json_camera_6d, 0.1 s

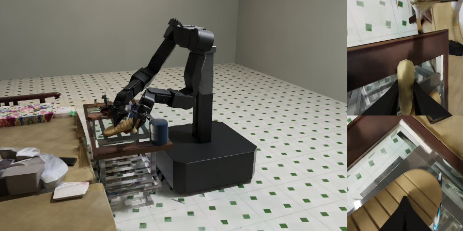R -342 57 1978, -23 96 -16, -90 -14 42, 0. L -214 74 1848, -41 91 1, -88 -39 -27, 20. Base. Camera 794, 0 -94 -34
{"right": {"position": [-0.342, 0.057, 1.978], "rotation": [-0.377, -0.240, -0.895, -0.898, -0.144, 0.417], "gripper": 0.000}, "left": {"position": [-0.214, 0.074, 1.848], "rotation": [0.244, 0.123, -0.962, -0.878, -0.394, -0.273], "gripper": 0.020}, "base": [0.000, 0.000, 0.000]}

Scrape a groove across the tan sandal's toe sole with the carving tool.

{"right": {"position": [-0.342, 0.060, 1.979], "rotation": [-0.388, -0.230, -0.893, -0.893, -0.145, 0.426], "gripper": 0.000}, "left": {"position": [-0.214, 0.073, 1.848], "rotation": [0.245, 0.116, -0.962, -0.879, -0.391, -0.272], "gripper": 0.000}, "base": [0.000, 0.000, 0.000]}
